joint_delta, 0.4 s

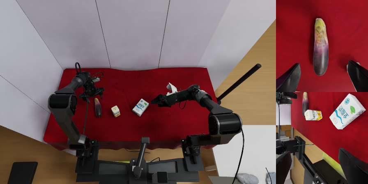R joints 2 79 -39 62 64 -39, 213 -114 212, 2 82 -57, 16 -57 -81, 77. L joints -1 105 -66 -3 61 -20, 308 285 105, -11 -6 -99, 34 -94 2, 78. Camera -186 2 1013, 51 -1 -86, -2 -100 0

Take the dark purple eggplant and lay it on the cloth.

done
